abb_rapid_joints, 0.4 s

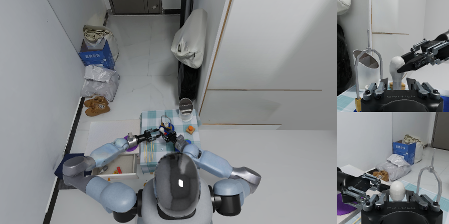R joints -38 52 -26 116 47 -24 23, 495 55 188, 73 58 -37, 62 -78 -1, 35. L joints 1 -34 69 -84 -68 -31 32, 495 63 159, 34 -93 -13, -94 -35 1, 42. Camera -81 20 1327, 54 -1 -84, -5 -100 -2
T_ROB_R: MoveAbsJ [-37.6,52.3,-26.0,116.1,46.8,-23.8,23.5], vmax, fine, tool0;
T_ROB_R: g_MoveTo 34.8;
T_ROB_L: MoveAbsJ [1.0,-33.5,69.5,-84.2,-68.1,-31.2,31.7], vmax, fine, tool0;
T_ROB_L: g_MoveTo 41.5;

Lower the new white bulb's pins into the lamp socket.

T_ROB_R: g_MoveTo 0.0;
T_ROB_L: MoveAbsJ [1.2,-31.4,69.5,-84.6,-68.6,-32.1,33.4], vmax, fine, tool0;
T_ROB_L: g_MoveTo 42.1;
